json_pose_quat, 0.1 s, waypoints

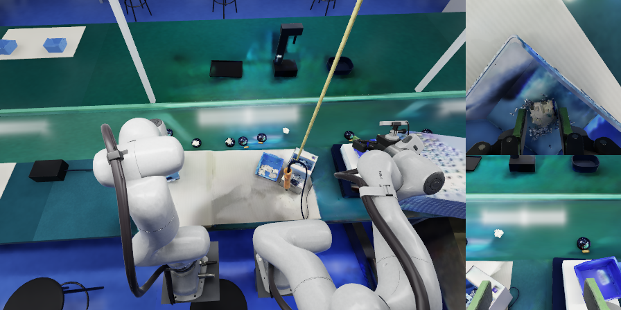R 352 -547 390, 84 1 -55, 1 -100 0, 86. L 453 323 41, -10 8 -99, 60 80 1, 32. Camera -178 6 1176, 52 -3 -85, -6 -100 0
{"right": {"position": [0.352, -0.547, 0.390], "rotation": [0.002, -0.880, -0.005, -0.476], "gripper": 0.086}, "left": {"position": [0.453, 0.323, 0.041], "rotation": [0.059, -0.313, -0.948, -0.023], "gripper": 0.032}}

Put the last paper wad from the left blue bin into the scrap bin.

{"left": {"position": [0.455, 0.323, 0.036], "rotation": [0.056, -0.306, -0.950, -0.014], "gripper": 0.044}}
